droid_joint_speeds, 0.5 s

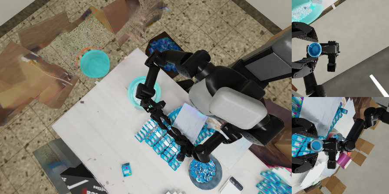R joints 1 -43 18 -114 -9 -20 62, 309 -31 322, 0 96 -29, 85 16 51, 40. L joints 1 12 -3 -103 42 62 -74, 310 -22 321, 0 -96 29, -53 25 81, 40. Camera 361 -219 1190, -10 -10 -99, -72 69 0

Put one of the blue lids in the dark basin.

[0.10, -0.17, -0.16, -0.03, -0.11, -0.05, 0.05, 0.36, 0.02, 0.19, 0.08, -0.08, 0.10, 0.06, 0.08, 0.68]
